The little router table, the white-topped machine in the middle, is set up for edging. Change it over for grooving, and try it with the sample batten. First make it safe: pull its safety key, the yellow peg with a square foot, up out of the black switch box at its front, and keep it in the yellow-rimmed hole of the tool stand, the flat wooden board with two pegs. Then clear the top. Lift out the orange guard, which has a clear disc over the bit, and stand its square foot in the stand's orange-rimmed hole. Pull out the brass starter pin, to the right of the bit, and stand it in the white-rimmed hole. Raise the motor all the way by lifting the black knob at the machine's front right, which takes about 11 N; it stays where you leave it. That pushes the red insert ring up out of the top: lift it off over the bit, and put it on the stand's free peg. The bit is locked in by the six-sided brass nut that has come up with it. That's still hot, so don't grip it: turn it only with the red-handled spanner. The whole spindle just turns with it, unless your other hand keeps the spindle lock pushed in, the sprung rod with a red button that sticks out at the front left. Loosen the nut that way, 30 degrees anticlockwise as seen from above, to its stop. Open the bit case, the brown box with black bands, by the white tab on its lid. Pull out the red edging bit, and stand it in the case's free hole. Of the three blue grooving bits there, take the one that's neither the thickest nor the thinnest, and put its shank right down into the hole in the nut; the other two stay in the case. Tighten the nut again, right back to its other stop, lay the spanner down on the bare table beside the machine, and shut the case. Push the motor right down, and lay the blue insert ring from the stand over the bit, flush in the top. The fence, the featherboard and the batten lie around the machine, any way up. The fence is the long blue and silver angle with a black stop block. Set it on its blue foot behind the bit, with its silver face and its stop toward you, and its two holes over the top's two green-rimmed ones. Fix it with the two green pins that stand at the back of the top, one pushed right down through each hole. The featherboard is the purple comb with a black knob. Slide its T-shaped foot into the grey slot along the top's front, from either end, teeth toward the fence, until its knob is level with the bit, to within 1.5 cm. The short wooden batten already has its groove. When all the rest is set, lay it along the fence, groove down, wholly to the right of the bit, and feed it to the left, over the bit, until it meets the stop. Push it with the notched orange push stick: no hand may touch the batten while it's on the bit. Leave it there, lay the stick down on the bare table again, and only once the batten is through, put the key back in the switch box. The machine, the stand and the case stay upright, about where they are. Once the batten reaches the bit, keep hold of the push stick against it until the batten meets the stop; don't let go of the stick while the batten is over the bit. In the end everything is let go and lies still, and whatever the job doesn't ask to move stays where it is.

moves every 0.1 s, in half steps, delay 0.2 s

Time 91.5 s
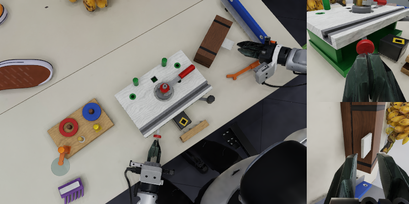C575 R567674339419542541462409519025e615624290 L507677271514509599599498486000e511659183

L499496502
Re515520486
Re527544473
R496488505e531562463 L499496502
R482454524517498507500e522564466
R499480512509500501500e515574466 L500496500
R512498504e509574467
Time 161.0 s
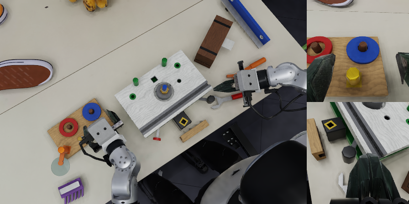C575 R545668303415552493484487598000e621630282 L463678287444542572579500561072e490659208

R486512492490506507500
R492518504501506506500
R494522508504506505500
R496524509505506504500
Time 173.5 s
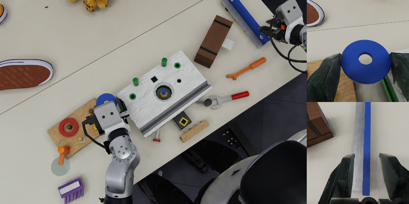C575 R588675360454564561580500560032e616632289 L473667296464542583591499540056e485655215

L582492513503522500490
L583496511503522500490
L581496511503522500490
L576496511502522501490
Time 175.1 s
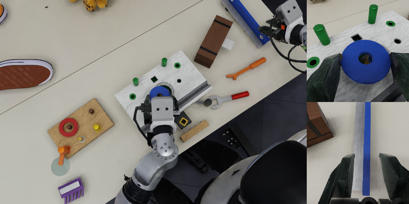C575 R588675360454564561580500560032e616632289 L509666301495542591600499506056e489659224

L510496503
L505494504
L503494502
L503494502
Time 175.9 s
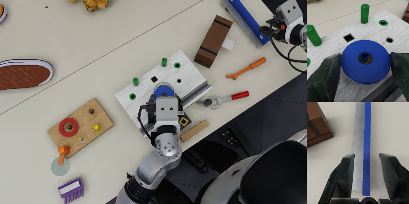C575 R588675360454564561580500560032e616632289 L512666301497542591600499504056e490660225

hold
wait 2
L501506513
L502510524
L499514529
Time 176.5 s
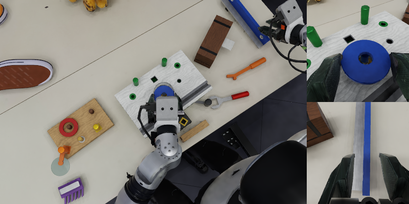C575 R588675360454564561580500560032e616632289 L512665302496541591600500504056e490660226

L498514520
L497512510
L500512503
L502510501
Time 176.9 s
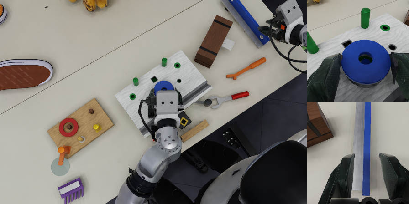C575 R588675360454564561580500560032e616632289 L512667305496541591600500504056e491660228

L500512500
L501516498
L501520498
L498522499
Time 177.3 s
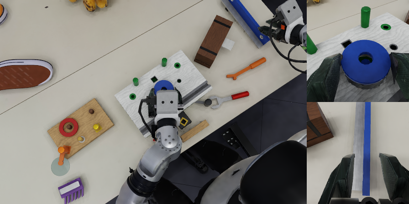C575 R588675360454564561580500560032e616632289 L512667306496540591600500504056e491660228

L500522500
L498516499
L500510497
L501508498
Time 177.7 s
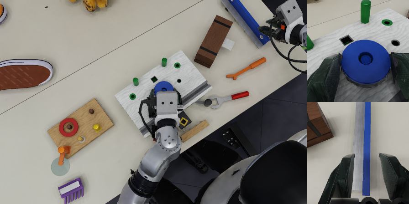C575 R588675360454564561580500560032e616632289 L512670306496540591600500504056e492661227

L500506497
L500506497
L500506497
L500506497
L501504498
hold
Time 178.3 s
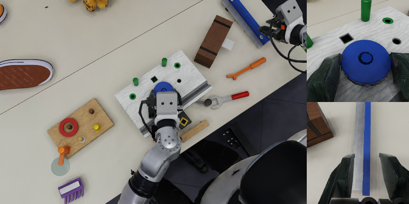C575 R588675360454564561580500560032e616632289 L512671306496541591600500504056e492661227

hold
hold
L500500500498500499514
L500500500498498499514
L500500500498500499512
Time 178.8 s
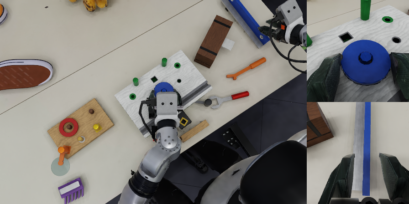C575 R588675360454564561580500560032e616632289 L512671306496541591600500504056e492661227

hold
hold
hold
hold
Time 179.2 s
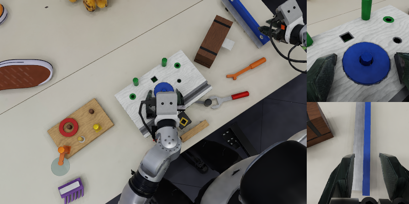C575 R588675360454564561580500560032e616632289 L512671306496541591600499505068e492661227

hold
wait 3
R492516511 L501488486
R488528521500502500500 L502478474
R492542521 L504470471
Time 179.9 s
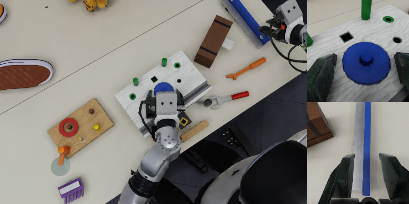C575 R588675361454564561580500560032e616633290 L512671306496542591600500505068e492661227

R499540514498504496500 L504474474
R499534512 L505480476
R496528509 L502486480
R494522508 L503488482
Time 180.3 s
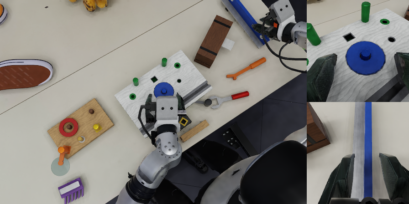C575 R585680365455563563581500559032e612638293 L512666301496541591600500504068e490660225

R495520506 L502490484
R495518506 L503490485
R493518507500500500500 L502490487
R494518505 L504494488
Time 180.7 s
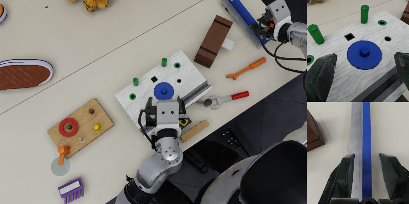C575 R585682367455563563581500558032e610640294 L512664299496541591600500504068e489659224

R493512503 L500496493
R496506499 L501500496
R497504498
R494504498
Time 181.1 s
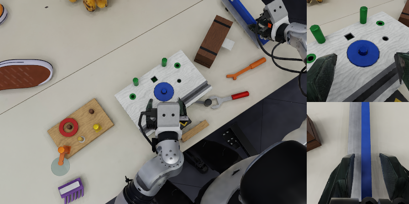C575 R584684368456563564582500557032e608641295 L512663297496541591600500504068e489659224

R494504498
R497504498
hold
hold
hold
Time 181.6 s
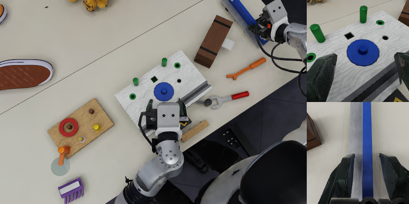C575 R584684367455563563582500558032e608641295 L512663297497541591600499504068e489659223

hold
R498500499500500500468
R500500500500500500468
R500500500500500500482
R500500500500502500491
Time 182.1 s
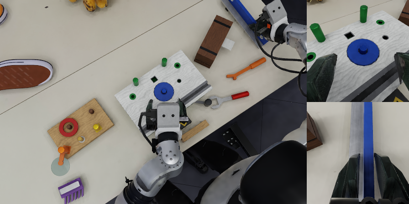C575 R584684367455563563581500558010e608641295 L512663297496541591600499504068e489659223

R500500500500502500491
R500500500500500500491
hold
hold
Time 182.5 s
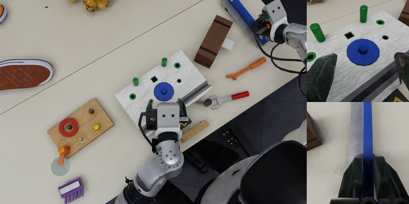C575 R584684367455563563581499558010e608641295 L512663297496541591600499504068e489659223

hold
hold
R502492501 L496494499505512511460
R502484501 L490488497509524519460
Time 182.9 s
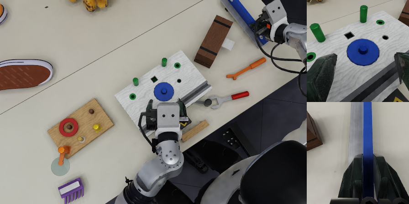C575 R584684367455563563581499558010e608641295 L512663297496541591600499504068e489659223

R500466500 L482480497514532528470
R499446502 L480476498516534529489
R480426503498492503491 L481474499516530526500
R462416505494484505491 L484478501514526522500
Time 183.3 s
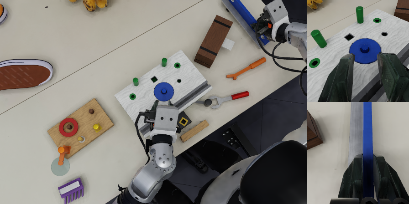C575 R585681367457565562581499558010e608639296 L511662295508538592598512487026e485655217

R456420500488480506491 L486478502513522519500
R467436494486480499491 L482480502512520521500
R469442488482480497491 L483482500512522521500
R465440487482478497491 L483482500510522520500
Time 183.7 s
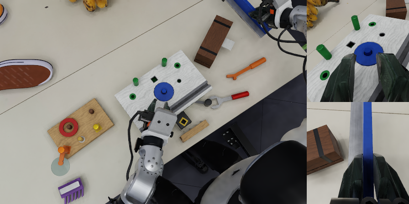C575 R577668368447565555575506566010e606633299 L509660295518534592594522474025e483650212

R487468491486488495491 L486486502508514513500
R482484480485488494491 L487488501509514514500
R465480470484482498491 L486486499510518517500
R444462465484476501491 L481484499510520520500
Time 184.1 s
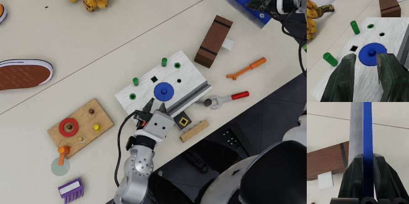C575 R570658366442569543567511573010e599626303 L508658294526531591588532464025e482647209

R442472458484474501491 L483484500510520520500
R445486450483478500491 L481484499510520520500
R439488444483476500491 L481484499512522521500
R452488460490482500491 L483488500508514516500
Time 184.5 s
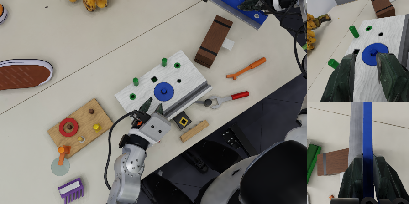C575 R561653359436572527557520580010e594623304 L506656293536529588578543454025e482645207

R449488458490480503491 L484486501508514516500
R445490453490480503491 L483484500509516519500
R430488440486474505491 L480482498510520520500
R446486456491480506491 L483486500508512516500
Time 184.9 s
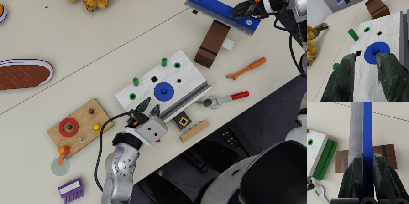C575 R554652353434573517550526583010e593623305 L505655293543529586570550448025e481644207

R448486455491482506491 L483484500508512516500
R445486450489480505491 L483482500510516517500
R429484438488476506491 L478482499510520520500
R448486455491482506491 L483484500509514514500
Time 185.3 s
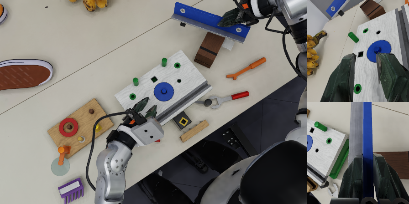C575 R545651345432573505541532585010e591623306 L504654292549530582560557444025e481643208

R451488455491482506491 L486484499509514514500
R445482450491480506491 L486484499508516516500
R430480437488474506491 L481480499510520520500
R450484454491480506491 L484486498508512513500
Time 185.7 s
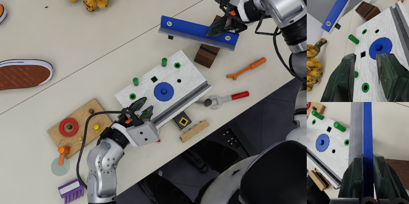C575 R537651338431572493532539586010e587623306 L502653292555531577548564440025e480643210

R457488454489482505491 L484488498508514513500
R453488446489480505491 L486484499508516516500
R438486428485474507491 L483482500512520518500
R458486450491482506491 L485488497506512512500
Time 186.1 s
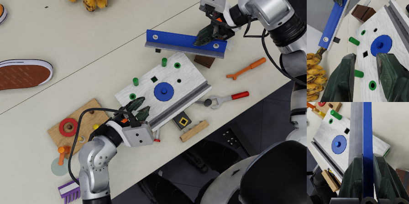C575 R527650328431570479520546586010e582624307 L500651291562533572533572439025e480643213

R464484444493482507491e487492501 L485488497506514512500
R466484441493482507491e490492500 L487486498507516515500
R463484429487476508491 L486482499509516514500
R469488438488480506491 L487486498507512510500
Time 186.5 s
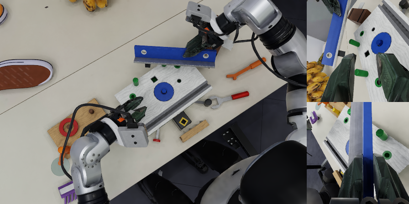C575 R521650321433567470513551585010e579624307 L499650290565536567522575438025e480643217

R478486459494486505491 L488488499505508506500
R483486465495488506491 L492488501
R483488468496490505491 L496488502
R484486464495488506491 L496486502
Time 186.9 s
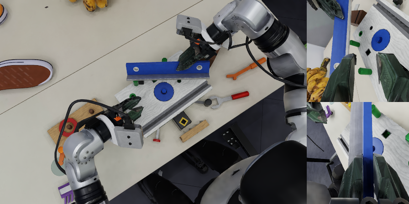C575 R517650312435565460505557582010e577625307 L497650290568539562512578439025e479642220

R486486468496490505491e498490499 L498486503
R488488472496490505491e503486500 L498486503
R489488475496490505491 L499490502
R486490475495492506491 L497492500
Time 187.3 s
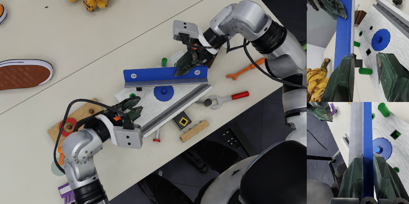C575 R516650309436563456502558581010e576625307 L497649290568538562512578439025e479642221

R488488479498492506491 L499494502
R488486479498492506491 L497496500
R492486484498494506491
R492486487498496506491
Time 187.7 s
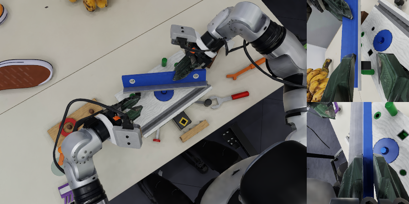C575 R515650306437562453500560580010e576625307 L497649290568537563512579440025e479642221

R493486490498496506491e501488498
R494486491499496504491e501488498
R493488493499496504491
R494492495
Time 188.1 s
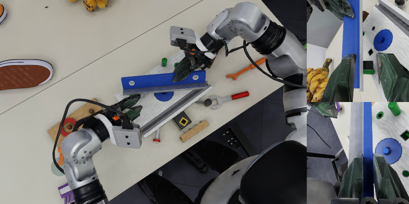C575 R515650305437562453499560580010e576624307 L497648290568537563513579440025e479642221

R497492498
R497494500
R498494499
hold
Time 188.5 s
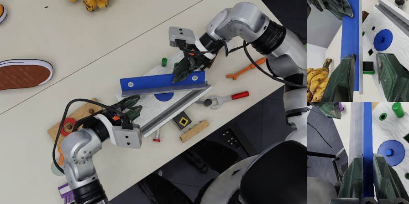C575 R514649304437561452497560580010e576624307 L497648290568537563512579440025e479642221

hold
hold
hold
L512504514
